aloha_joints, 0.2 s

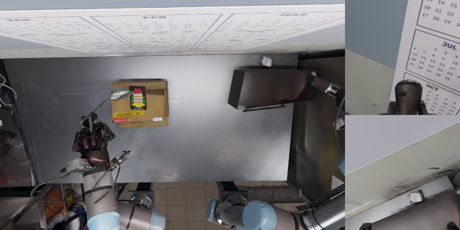R joints 68 -55 28 -79 -80 -176, 773 -404 475, 33 6 -94, -36 -91 -19, 87. L joints 72 -91 85 -134 -60 147, 671 351 561, 79 27 -56, 41 -90 16, 28. Camera 815 102 1200, -20 0 -98, 0 -100 0
[1.258, -1.597, 1.490, -2.346, -1.047, 2.574, 0.31, 1.191, -0.968, 0.483, -1.382, -1.393, -3.076, 1.00]

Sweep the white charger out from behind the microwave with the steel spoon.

[1.177, -1.519, 1.503, -2.596, -1.224, 2.672, 0.00, 1.191, -0.968, 0.483, -1.382, -1.393, -3.076, 1.00]
